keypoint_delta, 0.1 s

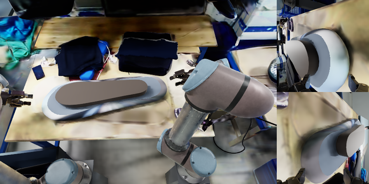R 214 884 614, -82 57 6, -57 -82 2, 75. L -643 879 479, 79 57 23, -56 82 -13, 76. Camera 1004, -1 86 52, 100 1 0

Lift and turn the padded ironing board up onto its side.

R499523504493496493496483497 L497527502512492497503487499
